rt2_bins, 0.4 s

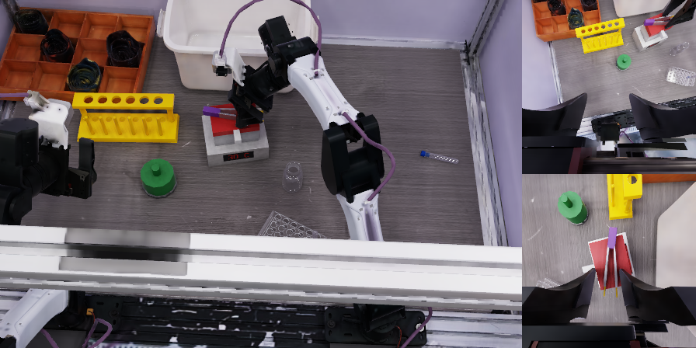R 424 -12 134, -2 72 -70, 100 -4 -7, 49. L 176 276 291, 77 -14 -63, -18 -98 0, 86. Camera -391 -88 1284, 50 2 -87, 5 -100 0

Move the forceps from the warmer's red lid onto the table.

0 128 133 121 129 128 128 113 128 128 128 128 128 128 0
